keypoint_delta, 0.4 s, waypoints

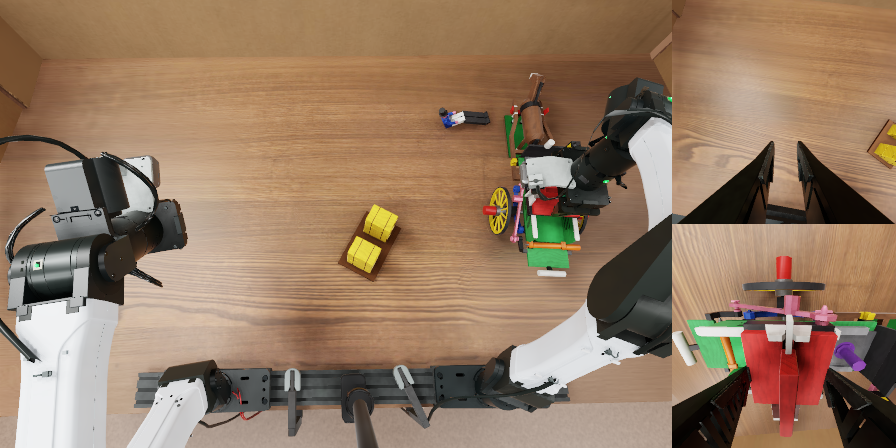R 409 661 280, -1 100 0, 7 0 100, 70. L -268 557 201, -9 85 52, 99 0 17, 25. Camera 791, 0 95 32, 100 0 0

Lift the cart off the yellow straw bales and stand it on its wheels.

R500498500498499479501499522 L500500499506500502497500501
